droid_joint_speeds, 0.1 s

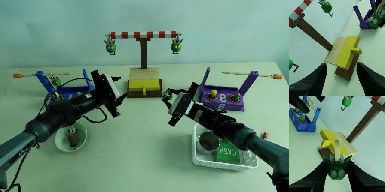R joints 17 97 -45 -46 -36 -1, 401 -90 198, 71 64 -30, 69 -52 50, 36. L joints -17 93 -57 78 -23 -30, 415 78 237, 68 -61 -40, -71 -43 -55, 56. Camera 16 -12 766, 56 1 -83, 0 -100 -2

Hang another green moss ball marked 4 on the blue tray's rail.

[-0.09, 0.02, 0.04, 0.79, 0.25, -0.27, 0.70, -0.16, 0.05, -0.25, -0.04, 0.64, -0.60, 0.44]
